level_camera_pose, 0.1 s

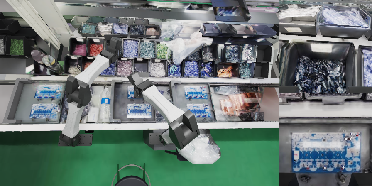R 47 777 226, 0 95 32, 100 -1 1, 24. L -124 769 550, -8 60 80, 99 0 10, 18. Camera 956, 6 95 31, 100 -6 0
R512694307500595532600499501024 L469692387492560580599500510018

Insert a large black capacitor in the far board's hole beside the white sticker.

L468692390493559580599499510018
